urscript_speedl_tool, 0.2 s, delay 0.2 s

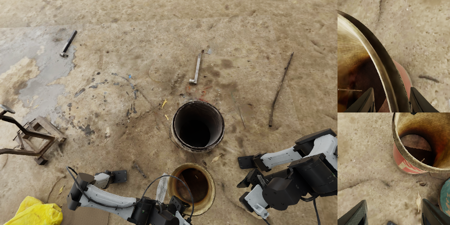R 229 650 -78, -42 86 -29, -62 -4 78, 53. L 13 818 -171, 69 72 -6, -41 32 -86, 35. Camera 1005, -8 93 35, 100 8 0

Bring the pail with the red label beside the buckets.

speedl(in_tool([0.000, 0.000, 0.000, 0.00, 0.00, 0.00]), a=5) # right
rq_move(118) # right
speedl(in_tool([0.012, -0.027, -0.114, -0.01, -0.04, 0.00]), a=5) # left
rq_move(162) # left
